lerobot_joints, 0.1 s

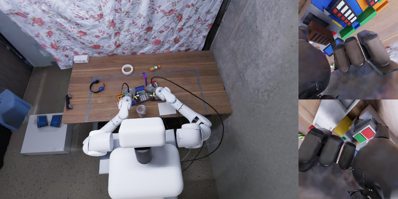R joints -37 -38 -43 -109 -57 -6 42, 526 -38 49, 5 1 -100, -97 -25 -5, 56, tips -51 -122 239, -51 -190 243, -20 -140 138, -1 -142 133, 16 -149 128. L joints 50 33 44 -122 78 40 -47, 493 72 71, 0 -1 -100, 95 31 -1, 48, tips -89 134 214, -90 197 219, -43 152 124, -25 150 119, -8 162 112. Camera -192 -21 1305, 47 -1 -88, -6 -100 -1
{"right_j1.pos": -37.4, "right_j2.pos": -38.4, "right_j3.pos": -43.5, "right_j4.pos": -108.7, "right_j5.pos": -56.5, "right_j6.pos": -6.1, "right_j7.pos": 41.6, "right_grip.pos": 60, "right_thumb_x.pos": -51.4, "right_thumb_y.pos": -122.2, "right_thumb_z.pos": 238.6, "right_index_x.pos": -51.3, "right_index_y.pos": -189.7, "right_index_z.pos": 243.2, "right_middle_x.pos": -19.6, "right_middle_y.pos": -139.9, "right_middle_z.pos": 137.9, "right_ring_x.pos": -0.9, "right_ring_y.pos": -141.7, "right_ring_z.pos": 133.2, "right_little_x.pos": 16.2, "right_little_y.pos": -149.3, "right_little_z.pos": 128.0, "left_j1.pos": 50.1, "left_j2.pos": 32.5, "left_j3.pos": 43.8, "left_j4.pos": -121.9, "left_j5.pos": 77.6, "left_j6.pos": 40.3, "left_j7.pos": -47.0, "left_grip.pos": 51, "left_thumb_x.pos": -89.3, "left_thumb_y.pos": 133.8, "left_thumb_z.pos": 214.0, "left_index_x.pos": -90.2, "left_index_y.pos": 196.9, "left_index_z.pos": 218.9, "left_middle_x.pos": -42.8, "left_middle_y.pos": 152.1, "left_middle_z.pos": 124.2, "left_ring_x.pos": -25.1, "left_ring_y.pos": 150.2, "left_ring_z.pos": 118.7, "left_little_x.pos": -8.5, "left_little_y.pos": 161.7, "left_little_z.pos": 111.5}

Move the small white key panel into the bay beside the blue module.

{"right_j1.pos": -37.5, "right_j2.pos": -38.4, "right_j3.pos": -43.5, "right_j4.pos": -108.7, "right_j5.pos": -56.5, "right_j6.pos": -6.1, "right_j7.pos": 41.6, "right_grip.pos": 59, "right_thumb_x.pos": -51.1, "right_thumb_y.pos": -122.9, "right_thumb_z.pos": 238.5, "right_index_x.pos": -51.3, "right_index_y.pos": -189.6, "right_index_z.pos": 243.2, "right_middle_x.pos": -19.6, "right_middle_y.pos": -139.9, "right_middle_z.pos": 137.9, "right_ring_x.pos": -0.9, "right_ring_y.pos": -141.7, "right_ring_z.pos": 133.1, "right_little_x.pos": 16.2, "right_little_y.pos": -149.3, "right_little_z.pos": 128.0, "left_j1.pos": 50.1, "left_j2.pos": 32.5, "left_j3.pos": 43.8, "left_j4.pos": -121.9, "left_j5.pos": 77.6, "left_j6.pos": 40.3, "left_j7.pos": -47.0, "left_grip.pos": 0, "left_thumb_x.pos": -89.3, "left_thumb_y.pos": 133.8, "left_thumb_z.pos": 214.0, "left_index_x.pos": -90.2, "left_index_y.pos": 196.9, "left_index_z.pos": 218.9, "left_middle_x.pos": -42.8, "left_middle_y.pos": 152.1, "left_middle_z.pos": 124.2, "left_ring_x.pos": -25.1, "left_ring_y.pos": 150.2, "left_ring_z.pos": 118.7, "left_little_x.pos": -8.5, "left_little_y.pos": 161.8, "left_little_z.pos": 111.5}
